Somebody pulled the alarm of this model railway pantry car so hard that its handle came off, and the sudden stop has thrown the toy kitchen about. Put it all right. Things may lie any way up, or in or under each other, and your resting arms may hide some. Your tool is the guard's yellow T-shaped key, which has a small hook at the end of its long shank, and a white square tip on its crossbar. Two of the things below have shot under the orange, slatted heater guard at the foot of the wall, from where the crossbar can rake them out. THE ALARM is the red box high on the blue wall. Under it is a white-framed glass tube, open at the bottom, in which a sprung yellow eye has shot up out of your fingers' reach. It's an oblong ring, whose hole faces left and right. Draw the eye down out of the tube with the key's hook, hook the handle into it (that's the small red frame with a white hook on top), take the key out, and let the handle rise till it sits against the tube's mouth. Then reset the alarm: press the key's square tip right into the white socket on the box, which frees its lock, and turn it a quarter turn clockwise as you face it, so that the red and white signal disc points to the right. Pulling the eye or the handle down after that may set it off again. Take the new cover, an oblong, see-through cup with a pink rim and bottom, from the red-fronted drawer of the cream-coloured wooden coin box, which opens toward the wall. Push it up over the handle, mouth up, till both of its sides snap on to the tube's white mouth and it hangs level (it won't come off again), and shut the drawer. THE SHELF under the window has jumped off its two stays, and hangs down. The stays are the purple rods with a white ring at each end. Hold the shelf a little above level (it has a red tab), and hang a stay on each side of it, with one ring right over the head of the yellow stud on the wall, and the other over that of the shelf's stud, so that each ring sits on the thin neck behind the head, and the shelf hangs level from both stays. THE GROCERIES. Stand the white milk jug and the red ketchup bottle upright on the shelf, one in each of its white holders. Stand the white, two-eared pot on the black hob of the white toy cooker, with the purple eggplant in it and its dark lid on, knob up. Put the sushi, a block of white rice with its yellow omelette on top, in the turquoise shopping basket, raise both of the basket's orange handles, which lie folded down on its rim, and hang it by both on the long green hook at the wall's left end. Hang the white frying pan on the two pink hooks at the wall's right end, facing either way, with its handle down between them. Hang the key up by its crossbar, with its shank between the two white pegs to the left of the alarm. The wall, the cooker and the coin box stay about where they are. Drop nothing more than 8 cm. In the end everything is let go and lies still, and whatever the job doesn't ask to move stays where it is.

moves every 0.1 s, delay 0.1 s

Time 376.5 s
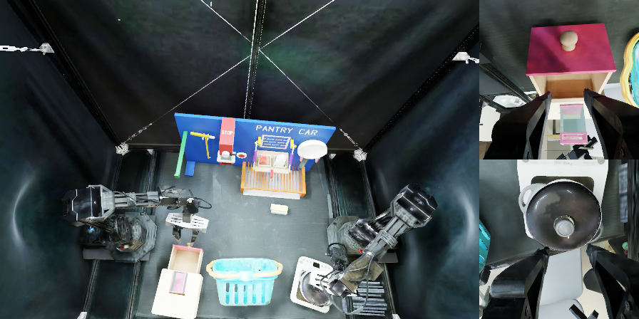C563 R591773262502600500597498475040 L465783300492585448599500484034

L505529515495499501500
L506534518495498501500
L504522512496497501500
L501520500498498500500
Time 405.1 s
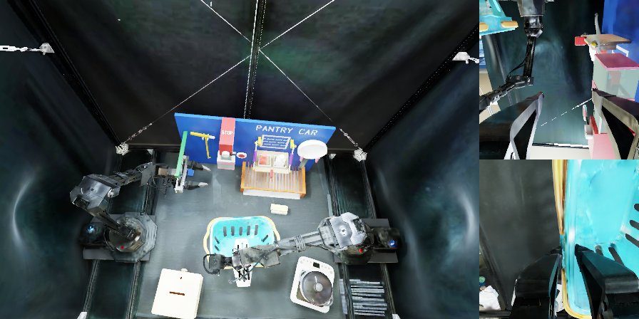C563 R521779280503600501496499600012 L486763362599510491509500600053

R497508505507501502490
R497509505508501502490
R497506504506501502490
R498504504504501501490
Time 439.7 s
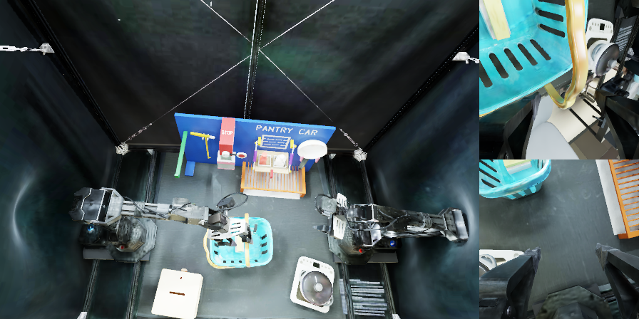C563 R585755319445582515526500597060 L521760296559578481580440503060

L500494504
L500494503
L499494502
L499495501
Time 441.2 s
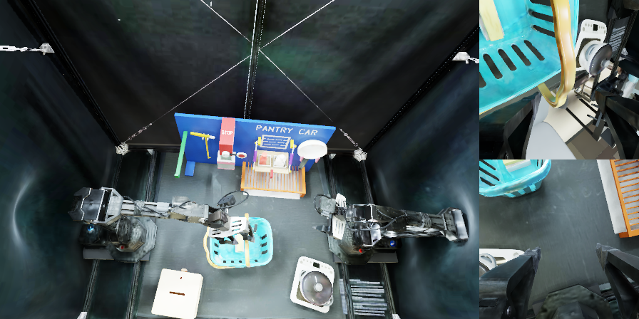C563 R585756319446583515526500596060 L522757297561577481579438504060

L505507501
L503506501
L501506500
L501506500
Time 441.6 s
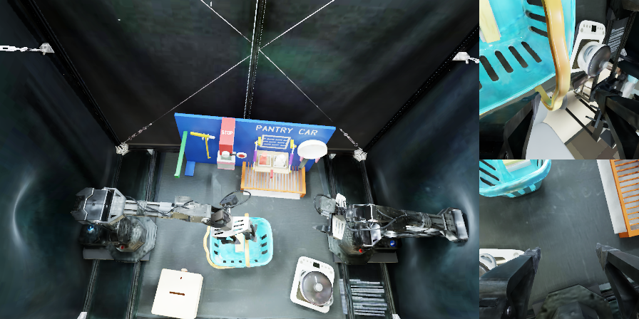C563 R585756319446583515526500596060 L524757298561577481579438504060

L501506500
L501506500
L500504500
L500502500
hold
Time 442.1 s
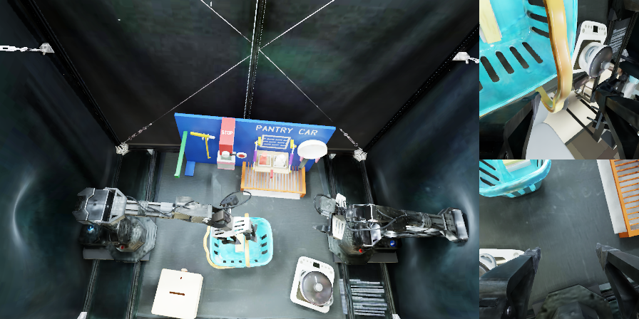C563 R585756319446583515526500596060 L524758298560577481579439504060

hold
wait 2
L502500500500499501500
L504501500
L504501499
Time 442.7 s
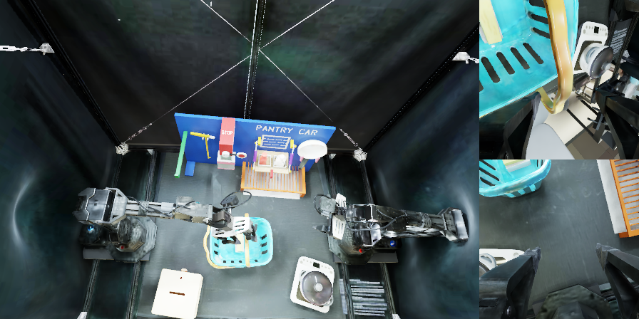C563 R585756319446583515526500596060 L524758298560578481580440504060

L502501499
hold
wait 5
L491488502
L481477505
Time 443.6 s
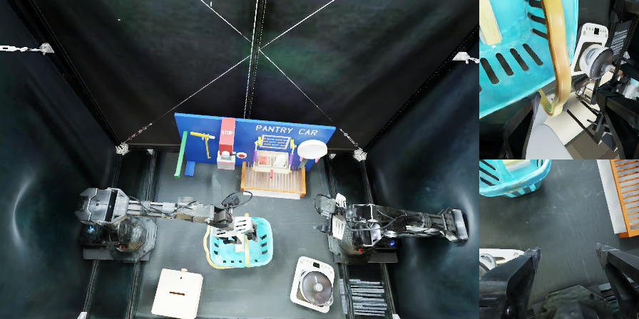C563 R585756319446583515526500596060 L525759298559578482580441505060

L470473504501500498500
L462478504501499497500
L461487502502499497500
L461503501502499498500
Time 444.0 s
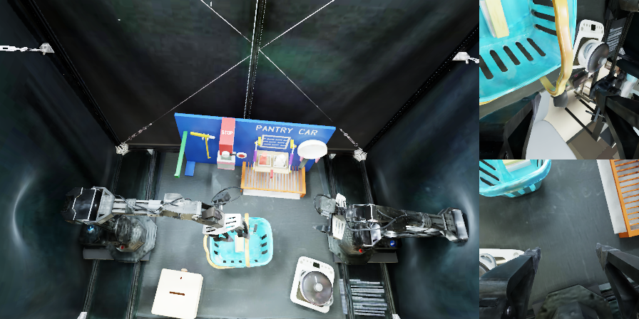C563 R585756319446583515526500597060 L514750299562576483578438505060

L461516499502500498500
L460523498502500497500
L472518498
L474521498502500499500
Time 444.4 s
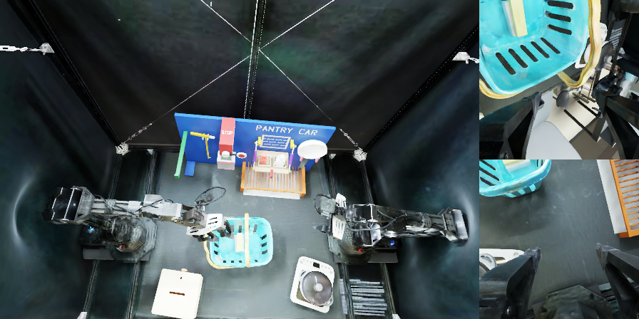C563 R585756319446583515526500597060 L503753299565574485576435505060

L471527498502499499500
L467532498502499499500
L476525498
L479528499502501499500
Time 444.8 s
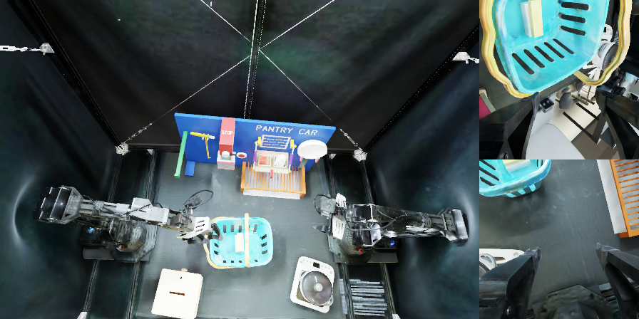C563 R585756319446583515526500597060 L493760299568572487573432505060

L477535499
L473539498501500499500
L480530498
L485531498
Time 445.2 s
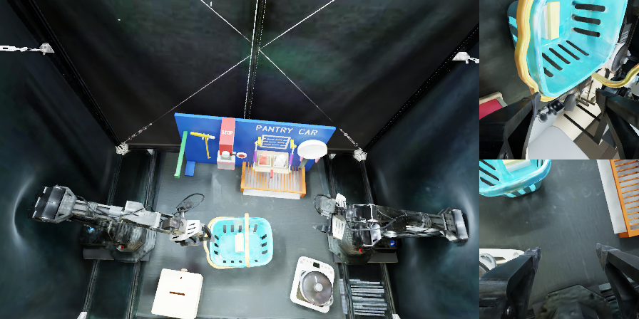C563 R585756319446583515526500597060 L487768299570571488571430505060

L488535498502500501500
L489536498
L491528498502502501500
L499523499502502502500
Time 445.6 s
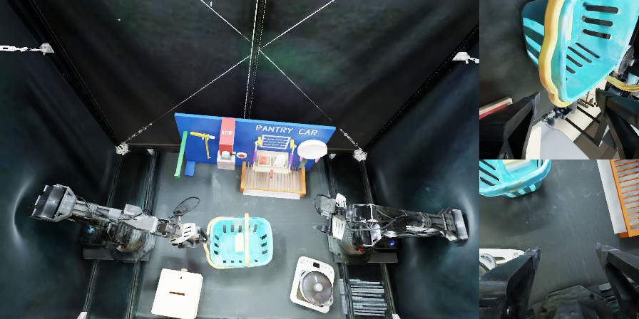C563 R585756319446583515526500597060 L484776298571569489570429506060

L504521499502501502500
L506520498501500503500
L504518498
L501514498501501503500
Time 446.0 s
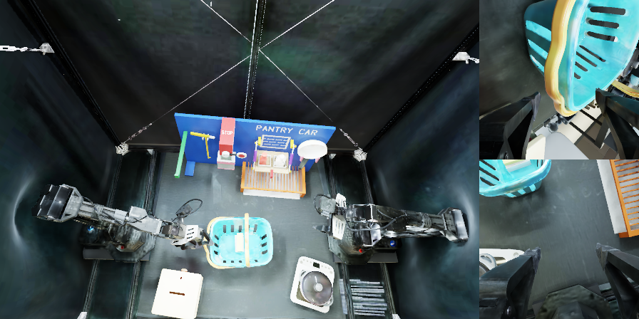C563 R585756319446583515526500597060 L487781298571570490570429506060

L502511499
L502511499
L504510499
L506509499
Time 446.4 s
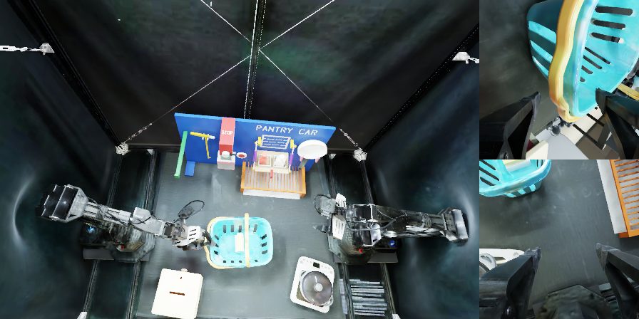C563 R585756319446583515526500597060 L488784298570571490571430505060

L505508498
L502506499
L500505500
L500504500
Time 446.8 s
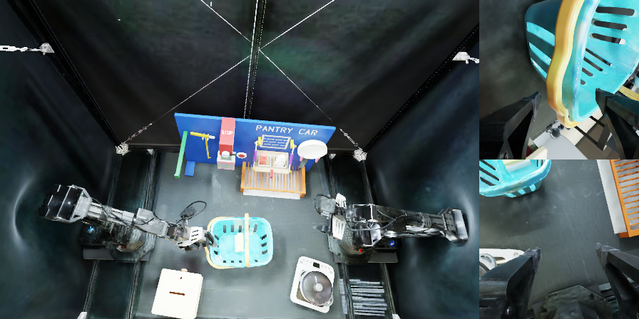C563 R585756319446583515526500597060 L489785297570571490571430505060

L499503500
L499504500
L499504500
L499503500
